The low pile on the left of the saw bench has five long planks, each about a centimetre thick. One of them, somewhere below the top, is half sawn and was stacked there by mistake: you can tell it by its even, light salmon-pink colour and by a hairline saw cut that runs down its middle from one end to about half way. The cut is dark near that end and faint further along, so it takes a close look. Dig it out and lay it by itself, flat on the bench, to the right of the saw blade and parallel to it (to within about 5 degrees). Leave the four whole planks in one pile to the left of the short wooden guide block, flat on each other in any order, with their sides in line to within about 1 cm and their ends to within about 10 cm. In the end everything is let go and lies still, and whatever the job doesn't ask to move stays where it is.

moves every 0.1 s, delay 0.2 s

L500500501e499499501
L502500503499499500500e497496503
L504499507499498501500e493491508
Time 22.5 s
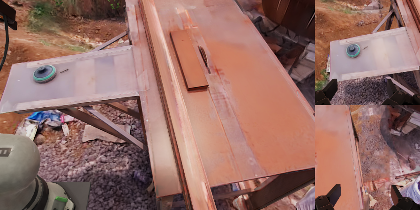C555 R667589369501589546600501496088e648541220 L398588371499588547600501500088e417540222

L506499512498497502500e488486513
L509499516498496502500e486483517
L511499520498496502500e484480522
L514498523498495503500e484478526
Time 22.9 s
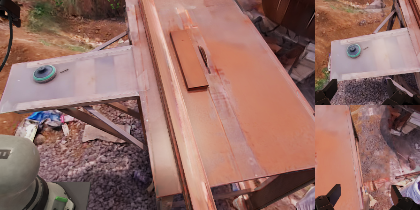C555 R667589369501589546600501496088e648541220 L401588375496589545600503504088e414536226

L518499526498495503500e484477530
L523499529499495504500e485477534
L528501532501495504500e487477538
L533501533502495504500e489479540
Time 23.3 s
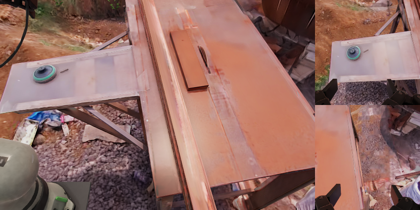C555 R667589369501589546600501496088e648541220 L408588385489590543599507510088e408528238

L539503534502495504500e493480544
L544504535503495504500e497481547
L551506534505496504500e501484548
L556509531506498503500e505487546
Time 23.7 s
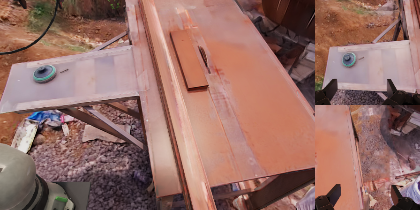C555 R667589369501589546600501496088e648541220 L425589399481587545598512518088e405520254

L560510528507498502500e510490545
L563512525507499501500e514492545
L566515521507500500500e518495543
L568517516507500499500e521498539
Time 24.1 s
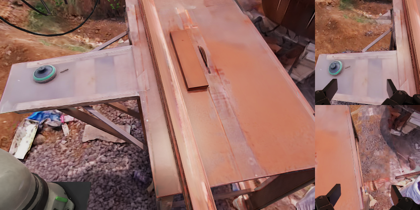C555 R667589369501589546600501496088e648541220 L450594410478582552597513521088e409515273

L567517512507501498500e523500536
L566518507507502498500e524502532
L561518503507502498500e524504527
L557518500506502497500e523505523
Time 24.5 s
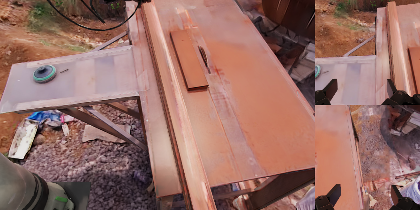C555 R667589369501589546600501496088e648541220 L483602414482577562598507519088e419515289

L551517498505502497500e522506520
L542515497504501497500e519505515
L534512496503501497500e515505512
L525509496502501498500e511504508
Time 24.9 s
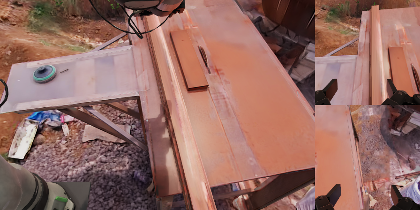C555 R667589369501589546600501496088e648541220 L503609412487573567599502517088e427517296

L513505498e506502504
L504502500e503501501
hold
hold
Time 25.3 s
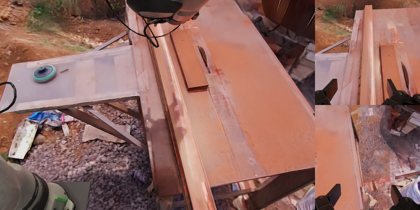C555 R667589369501589546600501496088e648541220 L508611411489573568599500516088e430518298

hold
hold
L501514499495501499500
L501527497490500498500
L502537497486500497500
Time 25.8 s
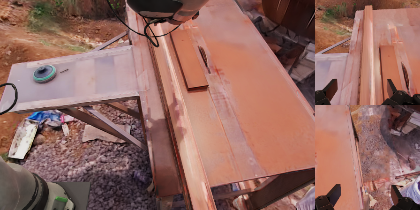C555 R667589369501589546600501496088e648541220 L508612410489574567599500516088e431518300

L503536497486500497500
L504529497488501498500
L503529497488501498500
L503531496487500497500
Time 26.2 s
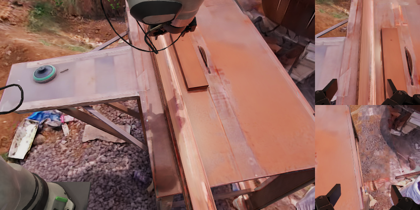C555 R667589369501589546600501496088e648541220 L509628409491586551599501516088e434521305

L502530497488500497500
L503531497488500497500
L504531496487500497500
L504529496488500497500
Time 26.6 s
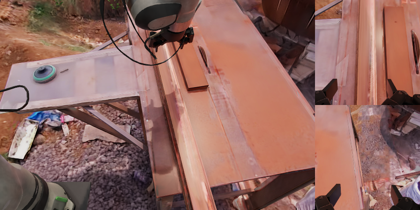C555 R667589369501589546600501496088e648541220 L509640407494593536599500516088e438524312

L503529498488500498500
L503527496488501498500
L503526497489501497500
L503517500493500498500
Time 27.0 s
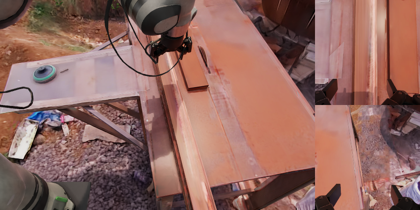C555 R667589369501589546600501496088e648541220 L510654405496598518599501516088e441529319

L502512498494500498500
L503510497495500499500
L501512498495500498500
L502510500496500499500
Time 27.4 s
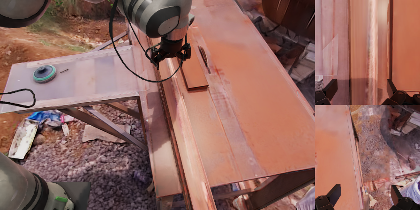C555 R667589369501589546600501496088e648541220 L510660404498600509599500516088e442533324

L502507499496500499500
L502506499496500499500
L501507499497500499500
L501507500497500499500
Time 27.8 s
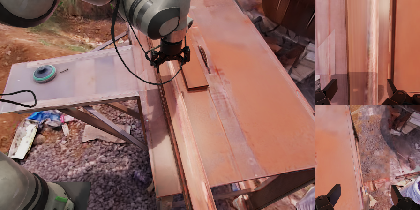C555 R667589369501589546600501496088e648541220 L510665404499600503599500516088e443535328

L502506499497500499500
L502502500
hold
hold
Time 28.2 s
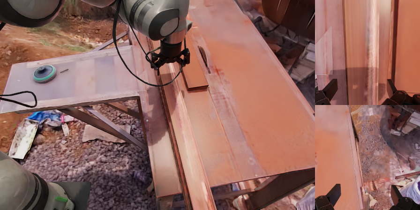C555 R667589369501589546600501496088e648541220 L511667404500600501599500516088e443537329

hold
hold
hold
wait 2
L501508493
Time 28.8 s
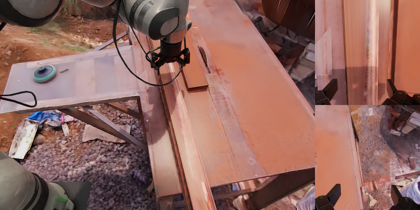C555 R667589369501589546600501496088e648541220 L511666404500600500599500516088e443537330

L502514489
L503513490
L502510498
L499508502
L499508502
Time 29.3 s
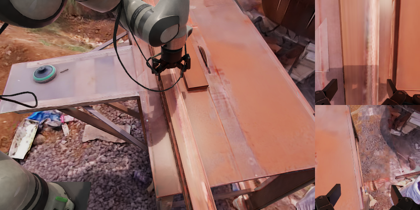C555 R667589369501589546600501496088e648541220 L511671400501600500599500516088e444538330

L500506502
L501501502501500500460
L500500502501500500460
L500501501501500500460
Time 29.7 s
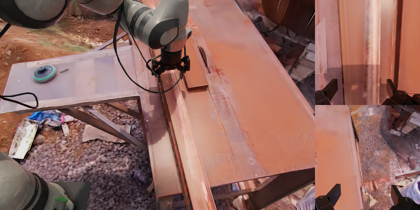C555 R667589369501589546600501496088e648541220 L511673400501600500599499516085e444538330

L500501500501500501460
L501501501501500500460
L502501501500500500460
L502498501500500500460
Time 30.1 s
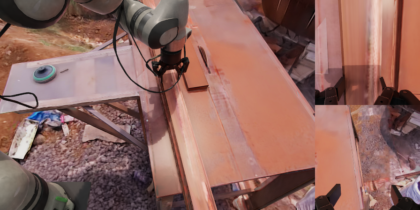C555 R667589369501589546600501496088e648541220 L511673400500600500599500516064e444538330

L502495501500500500460
L502489501
L501484501
L500487500
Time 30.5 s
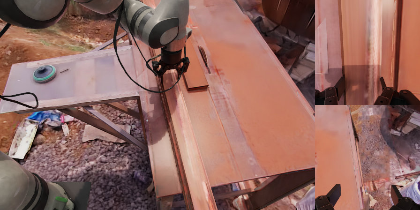C555 R667589369501589546600501496088e648541220 L511671401500600500599500516064e444538330

L500494500
hold
hold
L501498502
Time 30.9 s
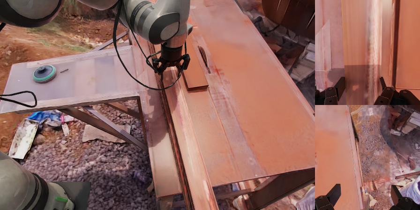C555 R667589369501589546600501496088e648541220 L511669400500600500599500516064e443537329

L501498501
L500498501
hold
L492498500
L484498498
L471498496
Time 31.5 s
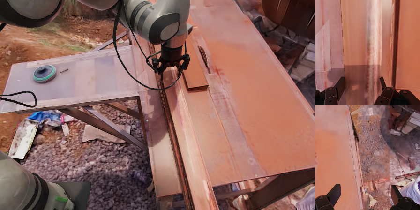C555 R667589369501589546600501496088e648541220 L511669401500600500599500516064e442536329

L466498495
L469498496
L471499496
L470501496
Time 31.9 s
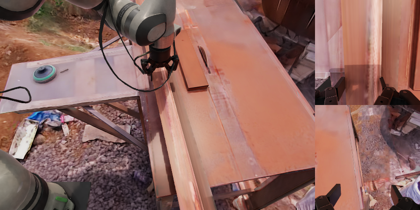C555 R667589369501589546600501496088e648541220 L497669399500600500599500516064e438532326

L466502495
L478500498
L491508499
L499516499
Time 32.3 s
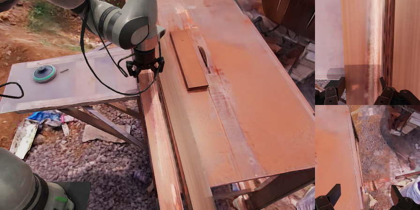C555 R667589369501589546600501496088e648541220 L485670398500600500599500516064e434530325

L496522500
L495517502
L497509502
L499504501
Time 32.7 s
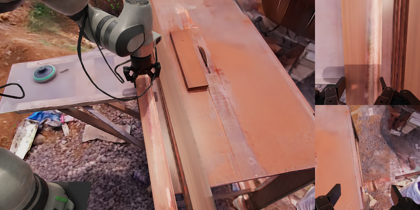C555 R667589369501589546600501496088e648541220 L484677397501600499599500516064e434531327

L499505501
L500506502
L501507502
L501507502
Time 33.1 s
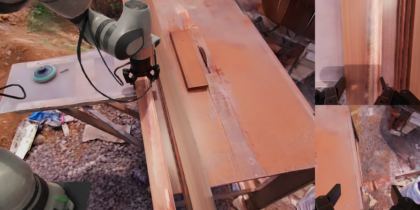C555 R667589369501589546600501496088e648541220 L483680397501600499599500516064e434533329

L500507502
L500505502
L500503502
hold
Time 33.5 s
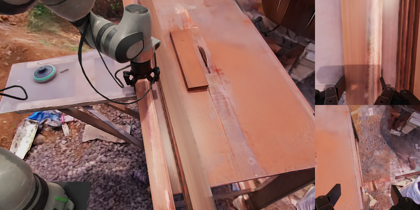C555 R667589369501589546600501496088e648541220 L484682397501600500599499516064e435534330

hold
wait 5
L500501501501500500524
L500502502501500500524
L500502501501500500524
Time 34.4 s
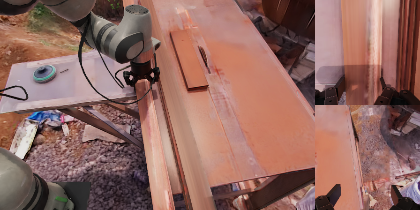C555 R667589369501589546600501496088e648541220 L484682397500600500599500516067e435534330

L500501499500500500517
L500491499500500500508
L500483499
L505469498
